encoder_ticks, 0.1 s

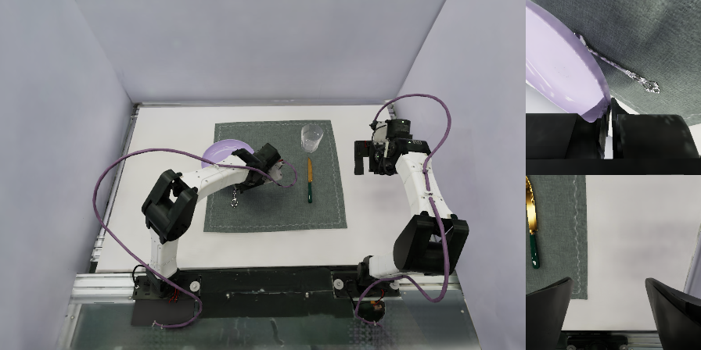R joints -8 83 71 -49 -4 -10, 329 -344 160, 49 1 -87, 2 -100 0, 91. L joints -45 112 84 -51 -24 28, 328 100 79, 41 17 -90, -84 -31 -44, 4. Camera -161 15 957, 51 -1 -86, -1 -100 0
1957,2995,2853,1496,2002,1936,91,1537,3324,3009,1463,1776,2363,4

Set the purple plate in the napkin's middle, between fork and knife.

1957,2995,2853,1496,2002,1936,91,1491,3366,3076,1450,1769,2390,0
